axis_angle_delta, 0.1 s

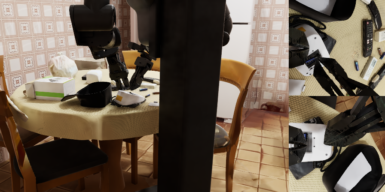R 186 27 70, -7 49 -87, 99 17 1, 0. L 164 80 80, 48 -43 -76, -42 -88 23, 0. Camera -1059 612 435, 85 -45 -28, -46 -89 0

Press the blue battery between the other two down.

right position: -0.2 0.2 -0.9; rotation: -0.56 0.83 -0.02 0.3
left position: -0.1 0.2 -0.2; rotation: 0.76 0.53 0.37 0.4
